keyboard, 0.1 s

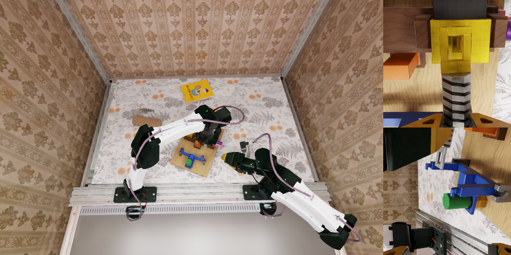R 129 804 288, -84 38 39, 42 91 3, 47. L 51 827 387, 3 100 8, 93 0 -37, 14. Camera 958, -2 87 49, 100 3 0

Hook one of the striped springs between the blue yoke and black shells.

L> d1 f2 s2 k1 e1 l1 x14
